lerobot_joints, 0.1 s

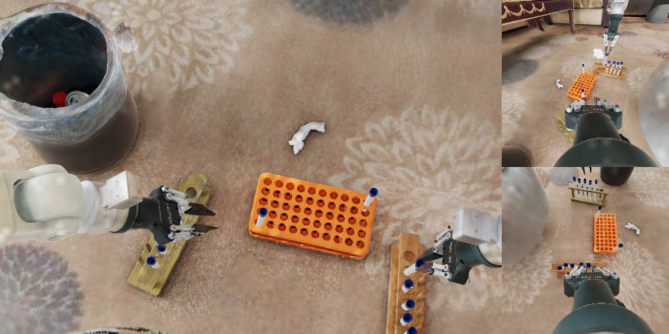R joints -24 43 -32 79 -5 -11 -61, 415 -212 165, -5 33 -94, 99 12 0, 15. L joints 22 -24 59 -101 -43 3 9, 367 146 207, 34 -62 -71, -88 -47 -1, 25. Camera 87 -15 1212, 36 12 -92, 31 -95 0
{"right_j1.pos": -24.2, "right_j2.pos": 42.7, "right_j3.pos": -32.0, "right_j4.pos": 79.3, "right_j5.pos": -5.2, "right_j6.pos": -10.8, "right_j7.pos": -61.4, "right_grip.pos": 15, "left_j1.pos": 22.0, "left_j2.pos": -23.8, "left_j3.pos": 58.7, "left_j4.pos": -100.5, "left_j5.pos": -43.4, "left_j6.pos": 3.4, "left_j7.pos": 9.3, "left_grip.pos": 25}

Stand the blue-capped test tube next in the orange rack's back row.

{"right_j1.pos": -23.4, "right_j2.pos": 39.8, "right_j3.pos": -30.6, "right_j4.pos": 84.8, "right_j5.pos": -3.7, "right_j6.pos": -13.8, "right_j7.pos": -63.1, "right_grip.pos": 0, "left_j1.pos": 20.8, "left_j2.pos": -27.7, "left_j3.pos": 58.1, "left_j4.pos": -99.5, "left_j5.pos": -44.1, "left_j6.pos": 6.5, "left_j7.pos": 8.4, "left_grip.pos": 26}
